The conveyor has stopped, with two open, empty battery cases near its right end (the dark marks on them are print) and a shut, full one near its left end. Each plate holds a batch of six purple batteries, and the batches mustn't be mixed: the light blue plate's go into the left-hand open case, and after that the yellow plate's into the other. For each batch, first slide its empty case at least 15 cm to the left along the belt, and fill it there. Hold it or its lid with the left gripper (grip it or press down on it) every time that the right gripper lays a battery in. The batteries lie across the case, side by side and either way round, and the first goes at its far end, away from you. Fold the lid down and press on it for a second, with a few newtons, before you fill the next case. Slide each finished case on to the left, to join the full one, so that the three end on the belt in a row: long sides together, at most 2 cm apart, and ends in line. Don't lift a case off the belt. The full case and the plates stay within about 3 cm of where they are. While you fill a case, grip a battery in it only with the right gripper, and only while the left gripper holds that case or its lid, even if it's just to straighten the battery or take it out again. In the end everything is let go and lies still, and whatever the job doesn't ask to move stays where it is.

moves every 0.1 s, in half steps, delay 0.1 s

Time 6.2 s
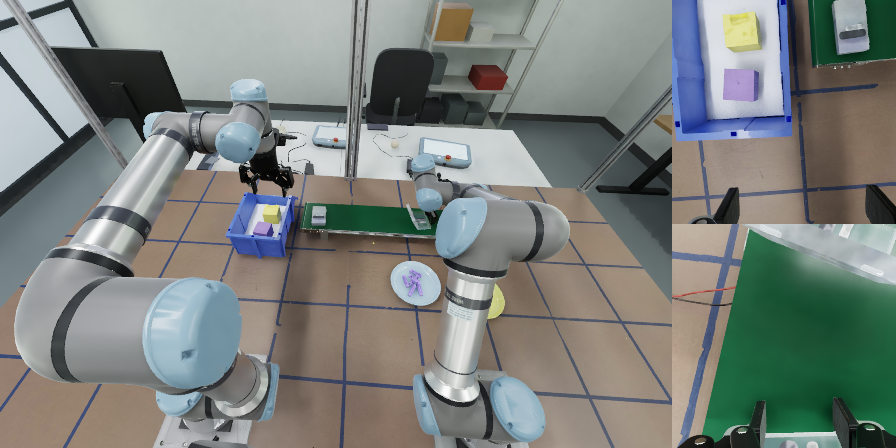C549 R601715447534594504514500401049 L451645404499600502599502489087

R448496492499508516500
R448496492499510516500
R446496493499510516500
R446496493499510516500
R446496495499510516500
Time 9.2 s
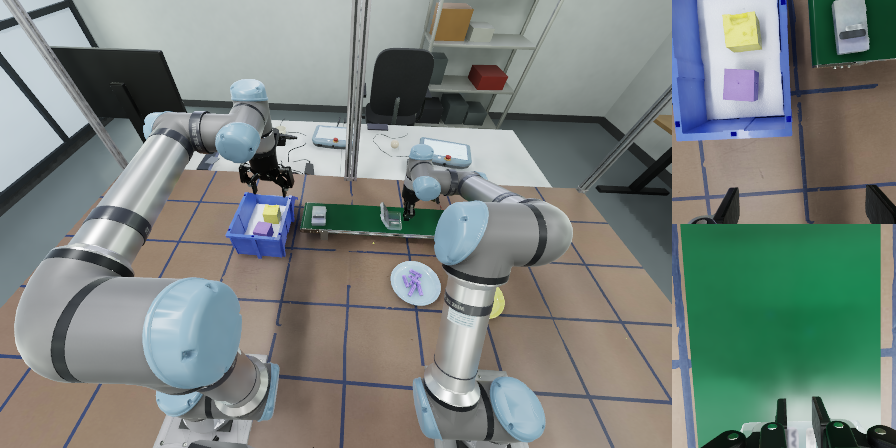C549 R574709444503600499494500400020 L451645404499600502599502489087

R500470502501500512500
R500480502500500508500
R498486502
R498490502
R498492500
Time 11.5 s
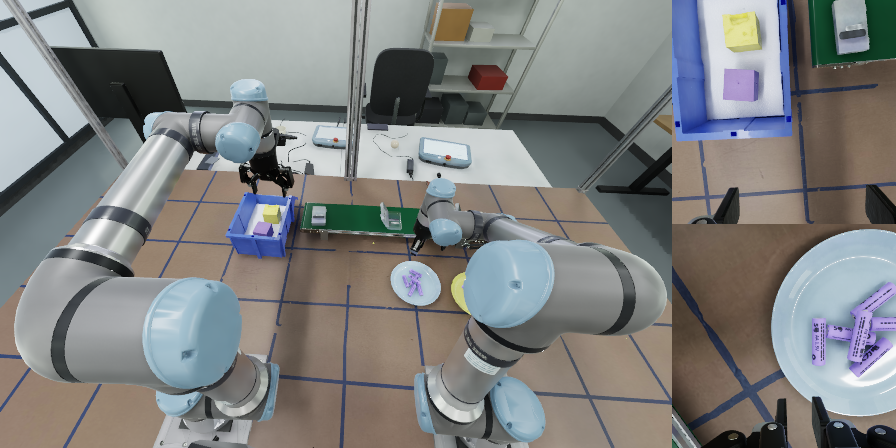C549 R576711402498600500447499415020 L451645404499600502599502489087

R505528398500532496500
R503518440500518498500
R504510468500510498500
R503506484
R504504492
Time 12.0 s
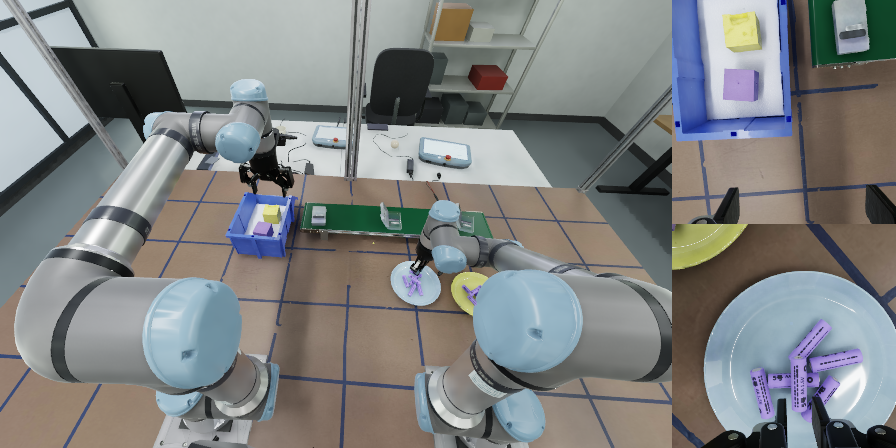C549 R577715383500600500431500428020 L451645404499600502599502489087

R502502496
hold
hold
L513504511500500498500
L544518544502498492500
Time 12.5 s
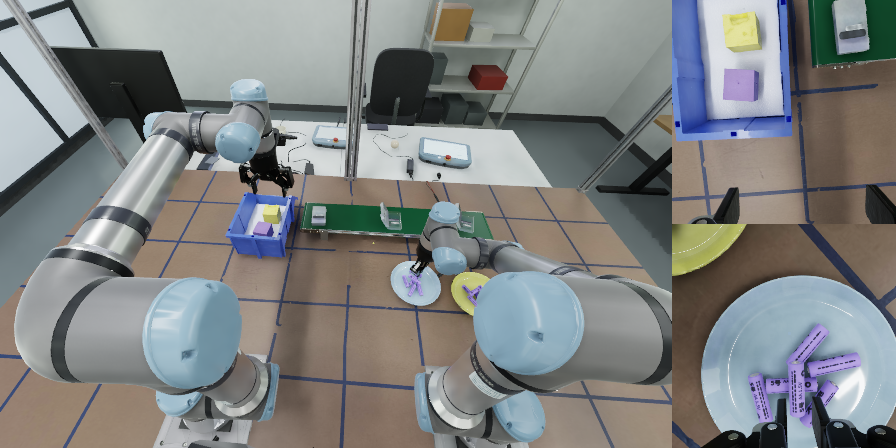C549 R577716382500600500430500428020 L451645404499600502599502489087

L596540590503498484500
L663568637505496474500
L728602673504496466500
L697588645503496470500
L743614651500496466500
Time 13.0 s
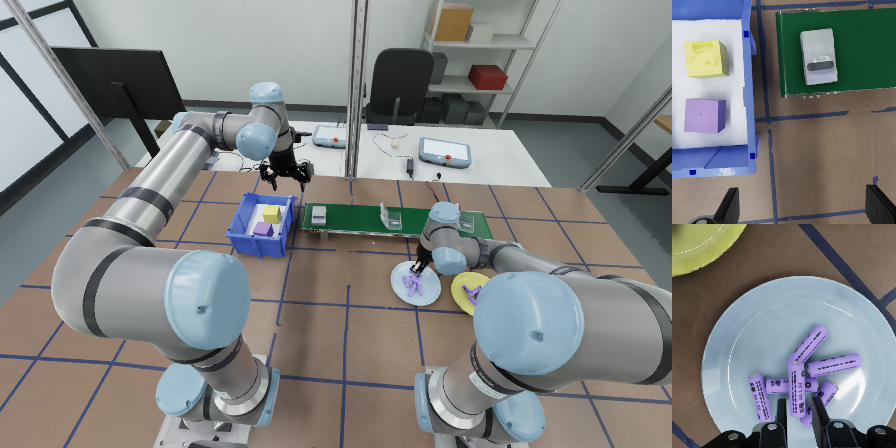C549 R577716382500600500430500428020 L467652419508600504599493491087

L685588605499498474500
L733618609497498468500
L680592578497498476500
L730622579495498470500
L677596556495498476500
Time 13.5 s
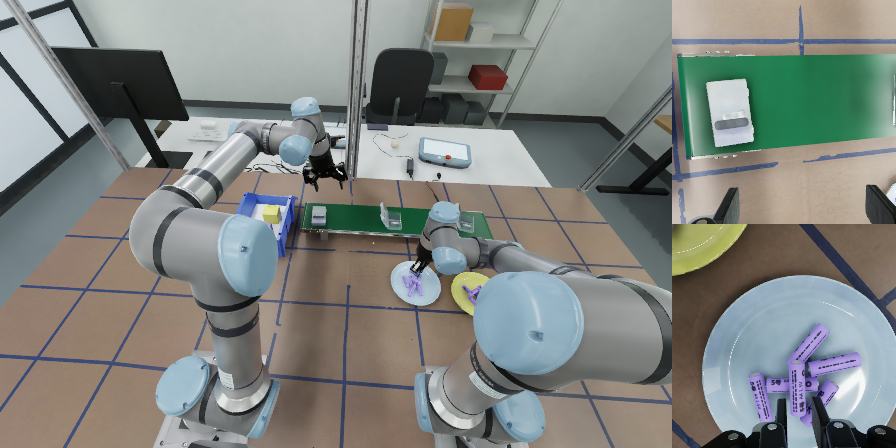C549 R577716382500600500430500428020 L499668437523597503597477492087

L717622552493500472500
L732636541491500470500
L690610529493500476500
L683610517491500476500
L643586507493500482500
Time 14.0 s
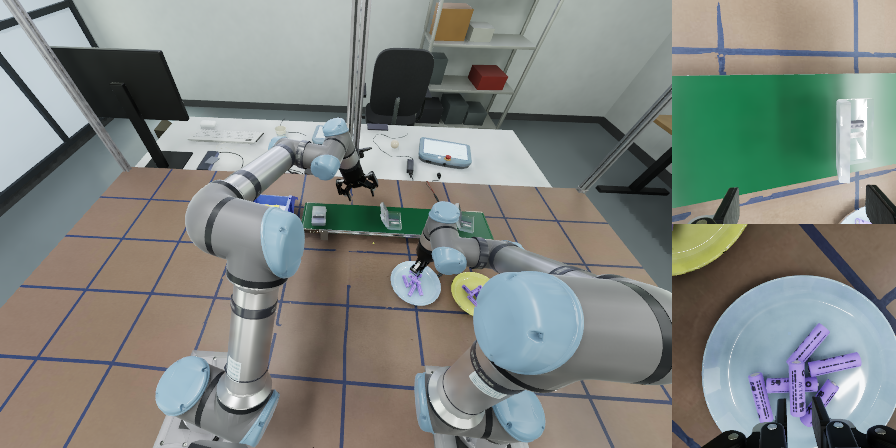C549 R577716382500600500430500428020 L530685445536593500593464494087

L600562501495500488500
L564540499498500492500
L536522498
L518510499
L510504500
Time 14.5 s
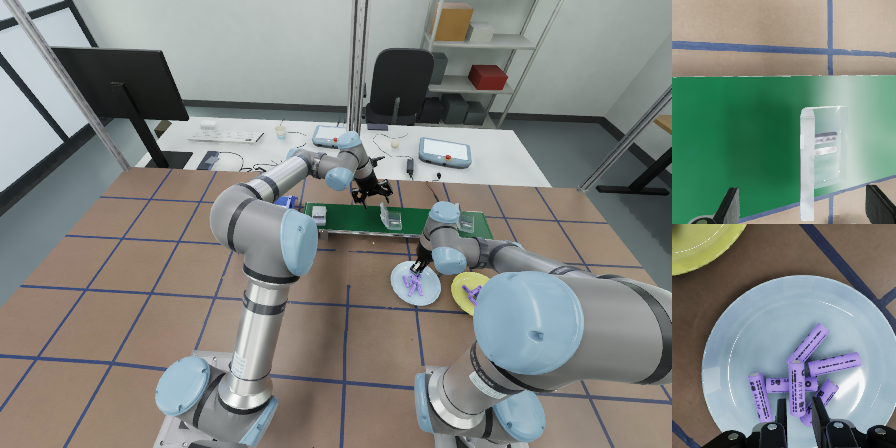C549 R577716382500600500430500428020 L544694445542591498591458495087

L506502500
hold
hold
hold
hold
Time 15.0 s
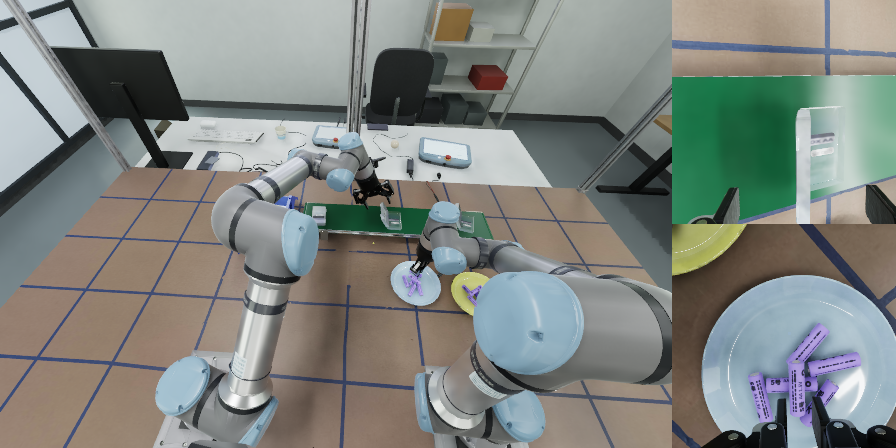C549 R577716382500600500430500428020 L545694445542591498590458495087

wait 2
R502512498 L504508502500502500460
R502522498500498500500 L512514503500502500460
R502532496 L518522505500502500460
R502540496500496502500 L522528505
R502542498 L524532505500500500460
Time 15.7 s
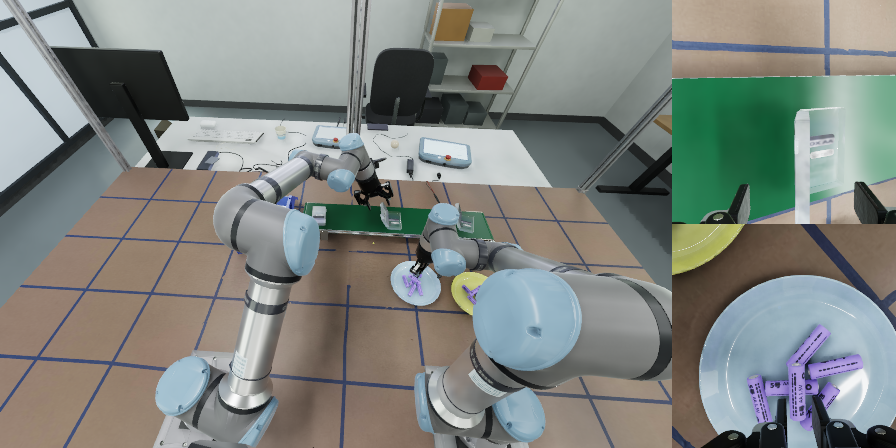C549 R577718382500600500431500428020 L546696445542591498590458495067

R502544498 L522534503500500500470
R500542498 L518532501500500500482
R500540500 L514528501500500500482
R500534500 L510522502500500500492
R500528500 L508518500
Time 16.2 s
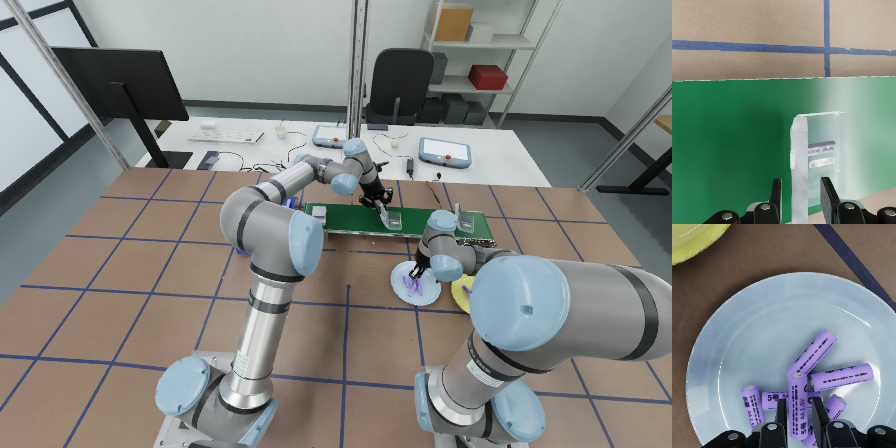C549 R577723382499600500432500427020 L549700446542591498590458494031

R500522500 L506512500500500500470
R500518500 L504508500500500500470
R500512500500498500479 L502504500500500500470
R500508500500498500479
R500504500500498500479 L500500500500500500483
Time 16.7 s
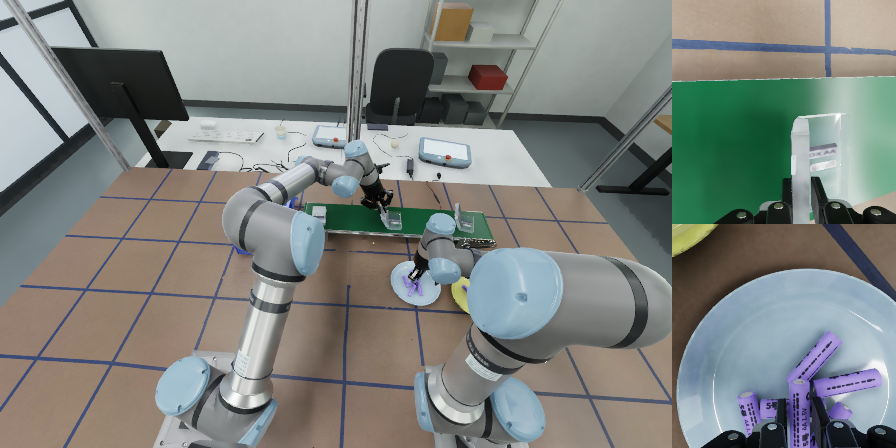C549 R577727382499600500432500427020 L550702446542590498590457494013

L500500500500500500491
R500500500500500500486 L500500500500500500491
R500500500500500500486 L500498500500500500491
R500492500500500500486
R500486500
R500482500
R500478500
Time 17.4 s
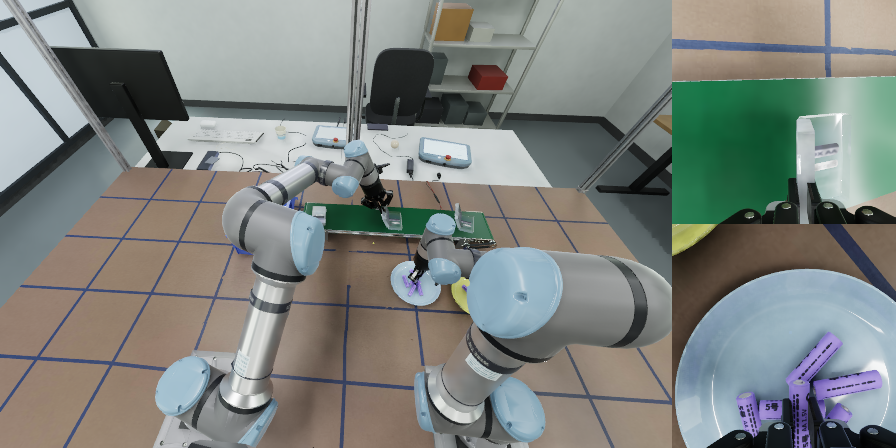C549 R577727382499600500432500427013 L550702446542590498590457494009

R500476502
R500476502
R500478502
R500480502
R500480502
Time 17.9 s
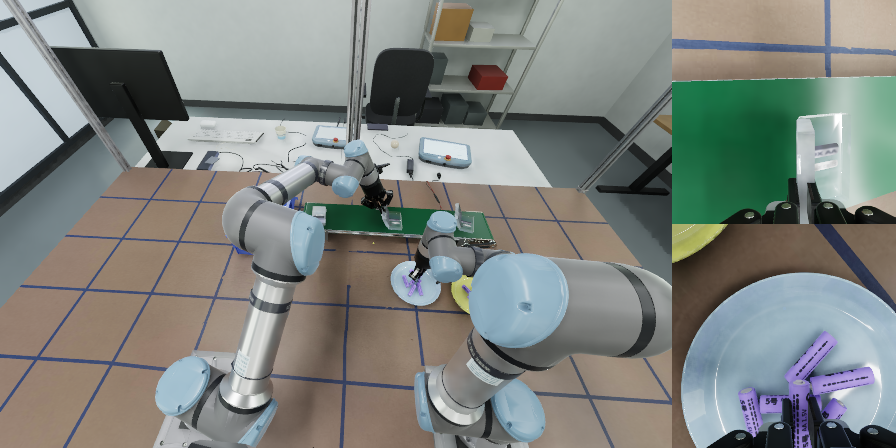C549 R577724381499600500432500426013 L550702446542591497590457494009

R500482502
R500484502
R500486504
R500486504
R500488504
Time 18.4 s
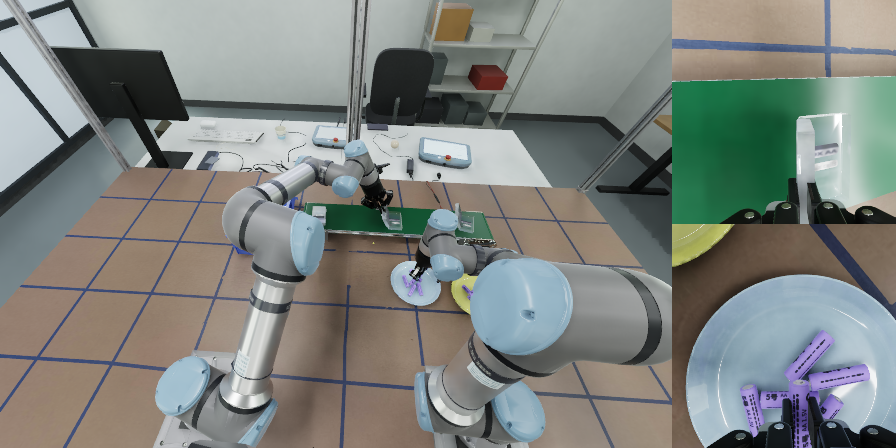C549 R577722381499600500432500426013 L550702446542591497590457494009

R500488502
R500488502
R500488502
R500488502
R500486502
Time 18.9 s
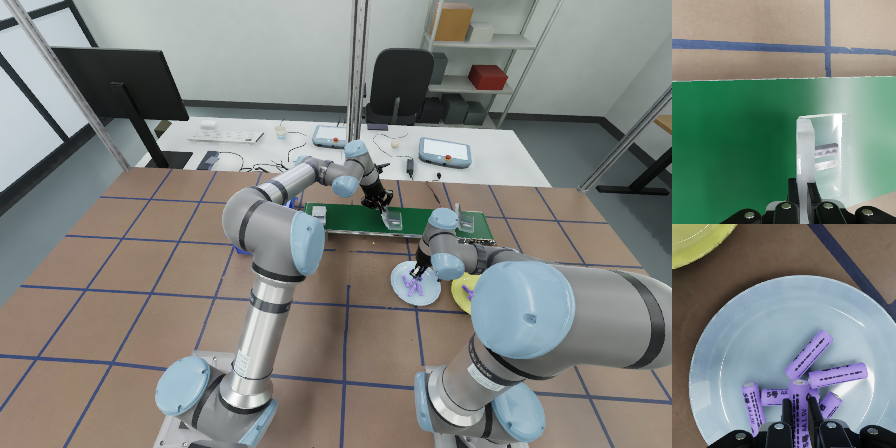C549 R577721381499600500432500426013 L550702446542591498590457494009

R500486502
R500486502
R500488502
R500490502
R500492502
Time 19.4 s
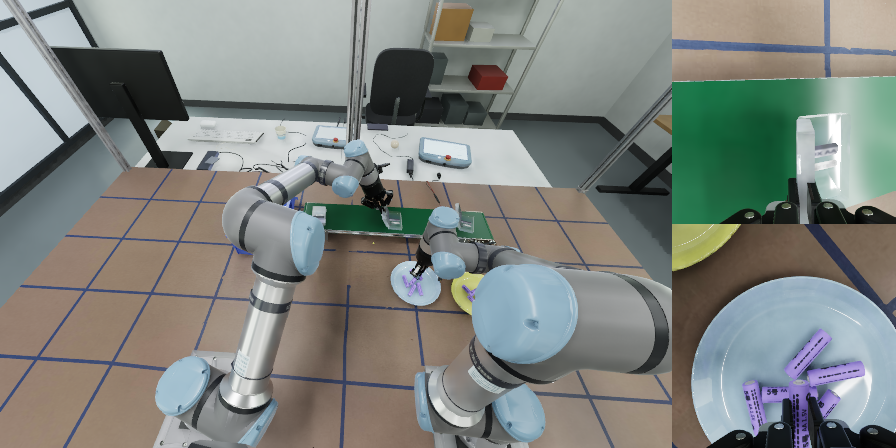C549 R577720381499600500432500426013 L550702446542590498590457494009

R500494502
R500494502
R500496502
hold
hold
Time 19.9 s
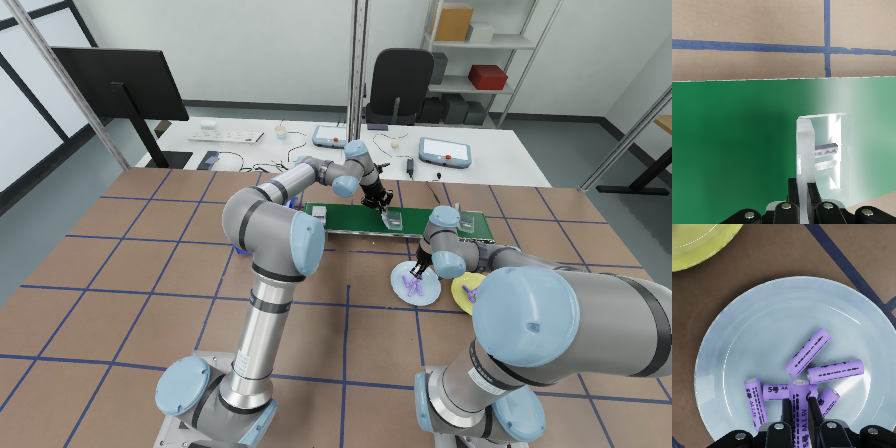C549 R577719382499600500432500426014 L550702446543590498590457494009

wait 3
R498498510500498500490
R494490540500490502490
R488480585500480506490
R478468635501466512490
R471460684503454516490
R462452722505442520490
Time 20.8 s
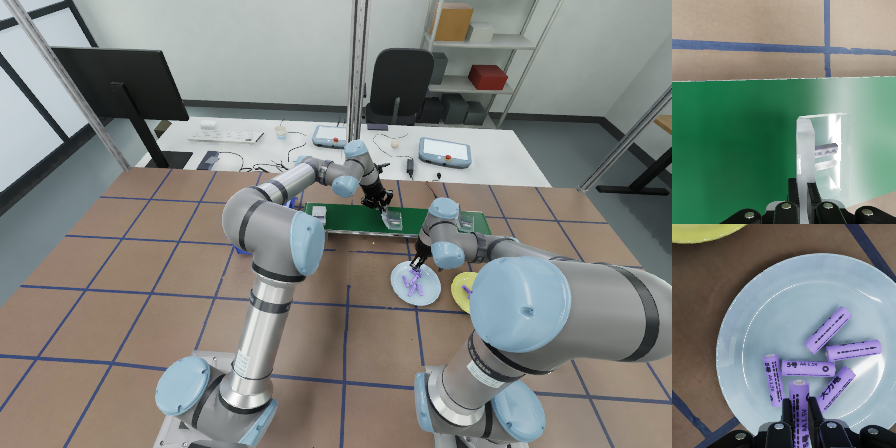C549 R576716391497600501438499422014 L550702446543590498590457494009

R456450748507434522490
R465462696505448518490
R461466700507446520490
R461470696507444520490
R459474698509442520490
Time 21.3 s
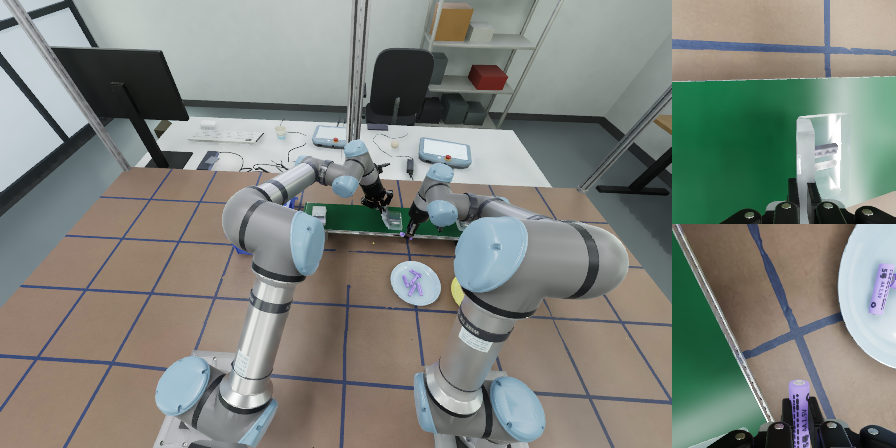C549 R571709423487599501463496407014 L550702446543590498590457494009

R459476690511444520490
R464482664511450518490
R470488624509462514490
R480494579506474508490
R488498545502484504490
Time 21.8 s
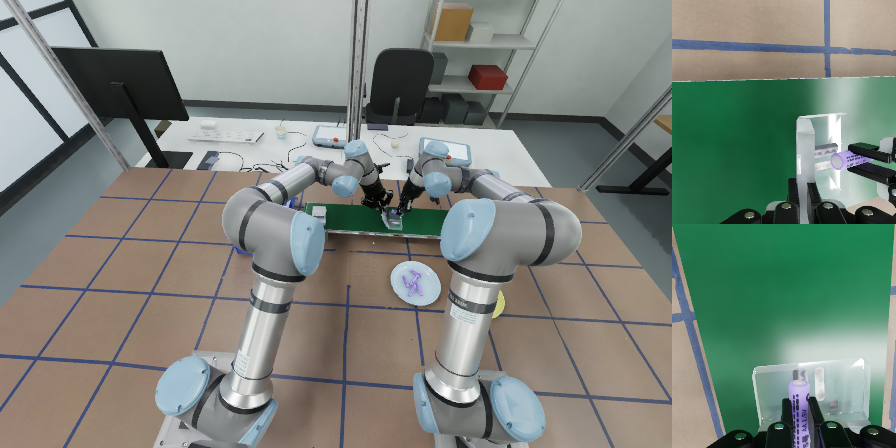C549 R566706448478598501487499401014 L550702446543590498590457494009

R493502522502492502490
R496502510
R498504504
R498502502
hold
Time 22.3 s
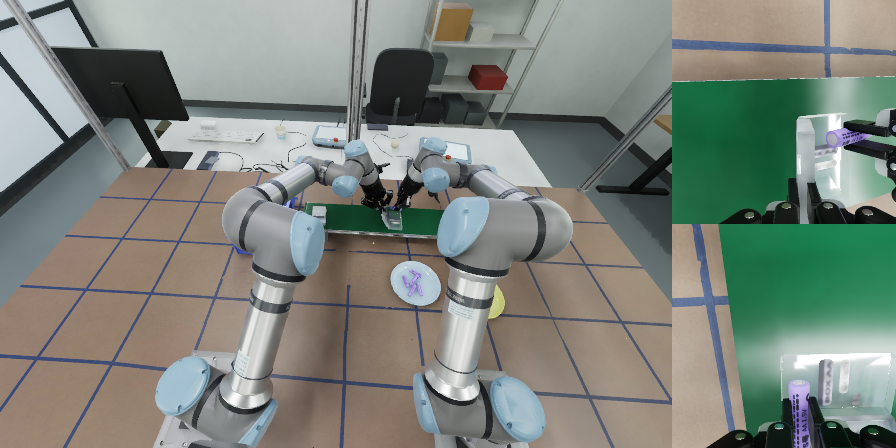C549 R564705453476597502494500400014 L550702446542590498590457494009

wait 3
R500506500
R502512502
R502518502
R504524502
R504526500
R504526500
R504524498
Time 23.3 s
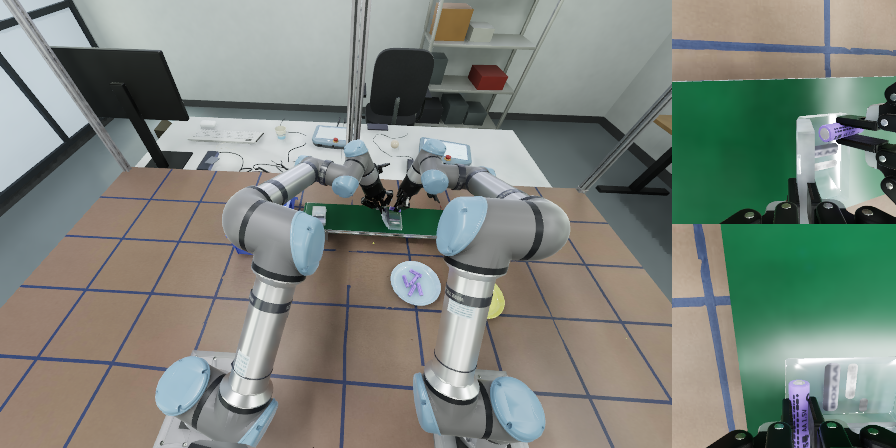C549 R564708454476597502494500400014 L550702446542590498590457494009

R502520498
R502516498
R502512498
R502508498498502500514
R502504498498502500507
